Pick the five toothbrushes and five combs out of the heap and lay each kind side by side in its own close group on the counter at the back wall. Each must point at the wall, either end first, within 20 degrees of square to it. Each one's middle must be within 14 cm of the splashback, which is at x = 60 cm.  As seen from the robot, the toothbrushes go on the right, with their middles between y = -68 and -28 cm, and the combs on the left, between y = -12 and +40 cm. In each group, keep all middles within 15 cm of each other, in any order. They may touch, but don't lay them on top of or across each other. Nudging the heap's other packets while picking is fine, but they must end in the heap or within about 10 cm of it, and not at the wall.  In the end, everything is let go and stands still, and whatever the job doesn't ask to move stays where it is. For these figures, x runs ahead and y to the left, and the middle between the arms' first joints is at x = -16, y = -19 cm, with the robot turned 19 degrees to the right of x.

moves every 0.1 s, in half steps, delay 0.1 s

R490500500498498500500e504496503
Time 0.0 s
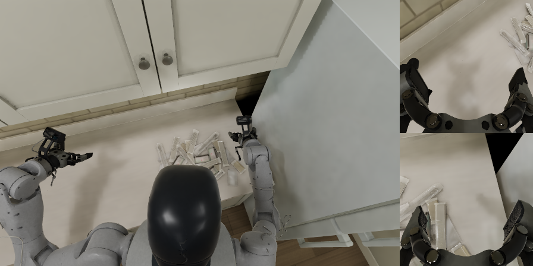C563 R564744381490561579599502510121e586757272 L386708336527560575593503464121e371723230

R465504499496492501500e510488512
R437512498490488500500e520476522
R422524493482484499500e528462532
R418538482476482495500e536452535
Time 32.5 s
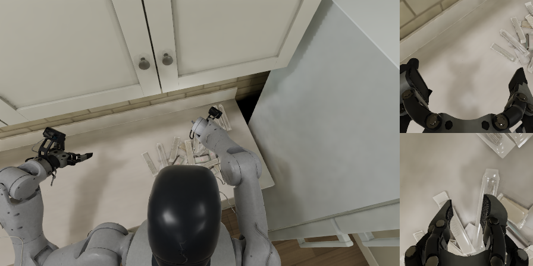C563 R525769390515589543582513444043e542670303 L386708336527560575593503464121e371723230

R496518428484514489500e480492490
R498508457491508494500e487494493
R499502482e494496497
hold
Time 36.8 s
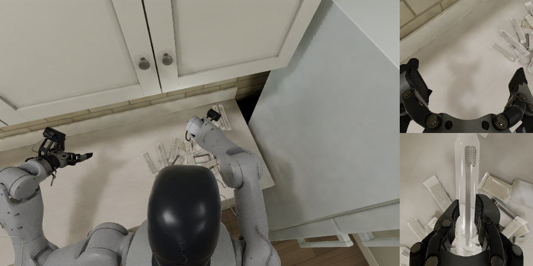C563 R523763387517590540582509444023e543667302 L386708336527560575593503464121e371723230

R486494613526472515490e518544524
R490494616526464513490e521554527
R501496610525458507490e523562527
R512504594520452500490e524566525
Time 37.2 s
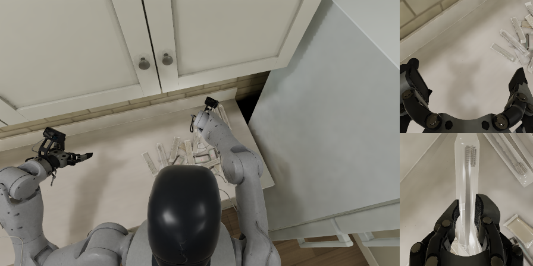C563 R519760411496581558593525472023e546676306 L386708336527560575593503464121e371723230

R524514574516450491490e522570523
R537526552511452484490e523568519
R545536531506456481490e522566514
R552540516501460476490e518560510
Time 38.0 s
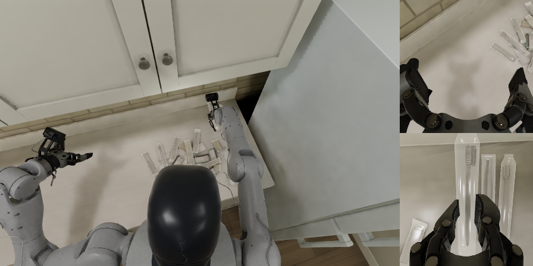C563 R531769423481581556596504526023e553695311 L386708336527560575593503464121e371723230

R504502501
hold
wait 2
R500520502
R500538502
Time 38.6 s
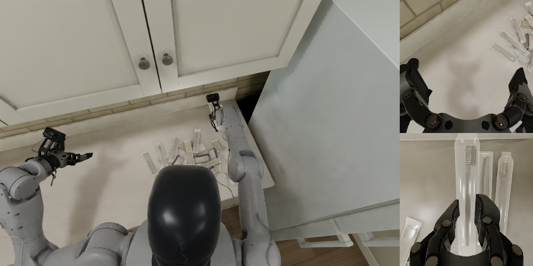C563 R532770423482581556596503527023e553697311 L386708336527560575593503464121e371723230

R498538498
R497524495
R500506500500498498514
R500500502500498498509
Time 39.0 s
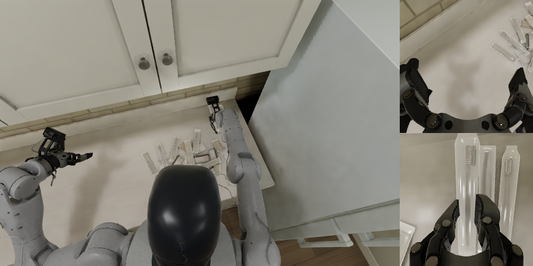C563 R532775423482581555596503527023e553702311 L386708336527560575593503464121e371723230

R498482502500498500507
R498466500
R502422490500500500513
R508390479500500500513
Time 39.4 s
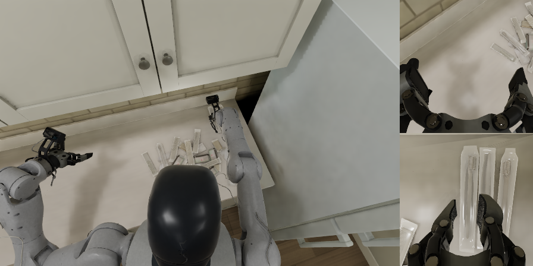C563 R532772422482582555596503528033e553698311 L386708336527560575593503464121e371723230

R506414489502500500509
R504462501
hold
hold
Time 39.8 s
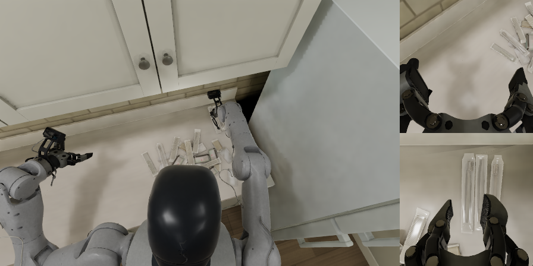C563 R533759420482581555596502528044e555684309 L386708336527560575593503464121e371723230

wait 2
R487506493e496498499
R457516481498502502500e488496498
R414528461493504505500e478494498
R371536438489504506500e466492496
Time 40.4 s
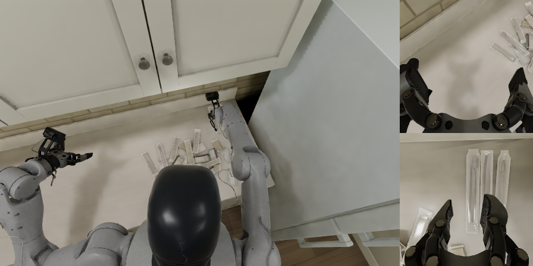C563 R526763416483583554597504525044e553683309 L386708336527560575593503464121e371723230

R340544410485500503500e458490494
R319542383485496501500e453488491
R311534360486494499500e451486489
R319522343486490497500e450486486
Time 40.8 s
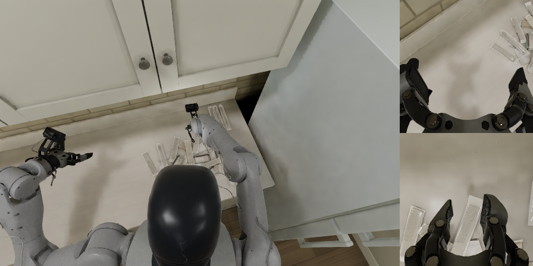C563 R499771399484587547597507522044e546682308 L386708336527560575593503464121e371723230

R334510336487486495500e452488487
R361500343491486492500e458490486
R388490360495486493500e464492487
R420488389497486493500e474492489
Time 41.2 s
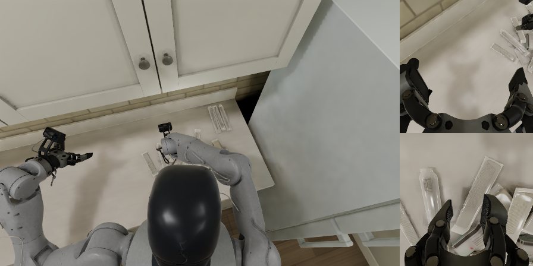C563 R469774368485591538596504528044e538680305 L386708336527560575593503464121e371723230

R454488434501492496500e483494493
R481494474e493496497
R494496497
R499496504
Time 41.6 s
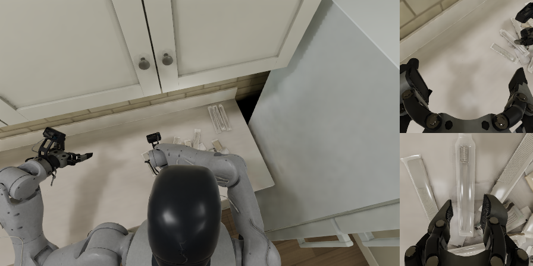C563 R461773355486592537595502533044e534679304 L386708336527560575593503464121e371723230

R499496504
R501496504
R501498504
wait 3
R499504504500498500500
R497510506
R495514505
R494518501498496502500
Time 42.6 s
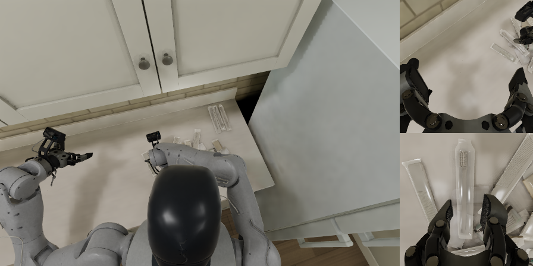C563 R460773357485591538594502533044e534680304 L386708336527560575593503464121e371723230

R494516501
R498516500
R498518498
R499520496
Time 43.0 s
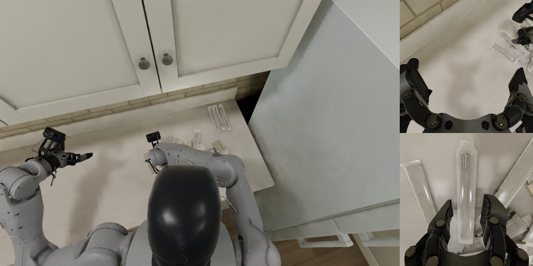C563 R460775358484591537594502534044e533682304 L386708336527560575593503464121e371723230

R499520496e505522507
R498518498e505524507
R499514494
R501512496
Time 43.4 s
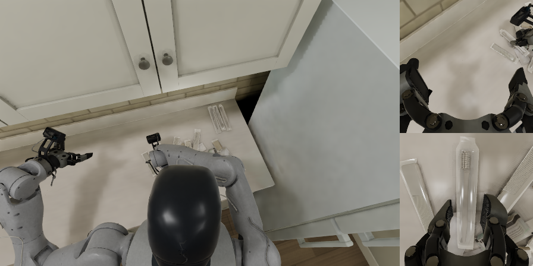C563 R459779358484591537594502535044e534685305 L386708336527560575593503464121e371723230

R501512496
R498514498
R500514498
R500516498
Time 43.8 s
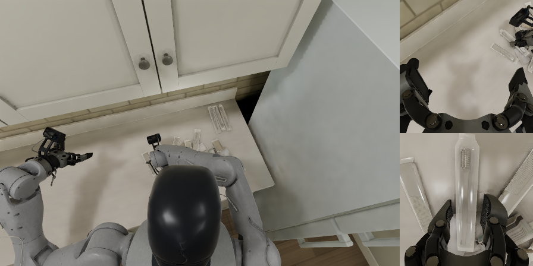C563 R460780358484591537594502535044e534686306 L386708336527560575593503464121e371723230

R499516496
R500500500
R500500500500500500500
hold
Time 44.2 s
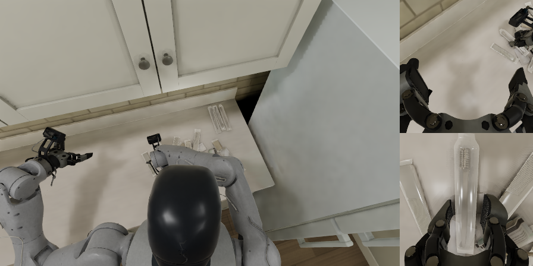C563 R459781358484591538594503534044e533687306 L386708336527560575593503464121e371723230

hold
R500502498500500500460
R500502498500500500460
R501502496500500500469
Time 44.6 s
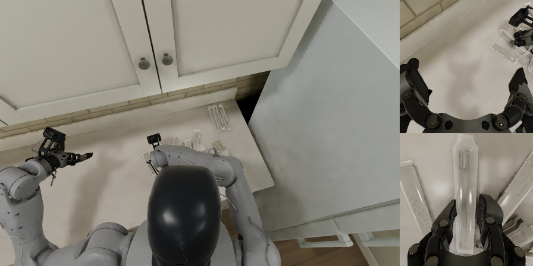C563 R459781358484591538594502534027e533687306 L386708336527560575593503464121e371723230

R500502498498500500478
R500466498498500500478
R500432498500500500478
R497406504
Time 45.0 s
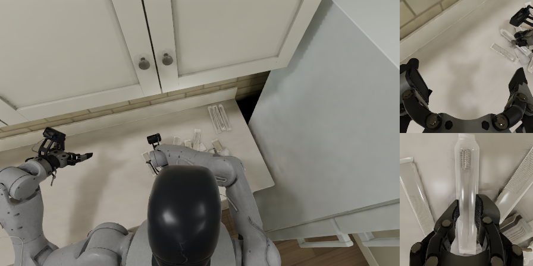C563 R460778357484592537594502534023e534684305 L386708336527560575593503464121e371723230

R499404506
R499440506
R499474506
hold
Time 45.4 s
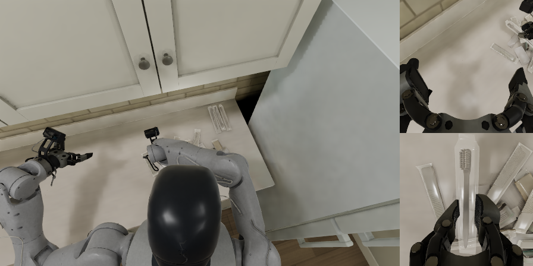C563 R459764358484591538594503534023e536676303 L386708336527560575593503464121e371723230

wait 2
R502494513500500502490e504502503
R503488547502500509490e513512509
R514482598507502518490e525526517
R542482641508506520490e536542523
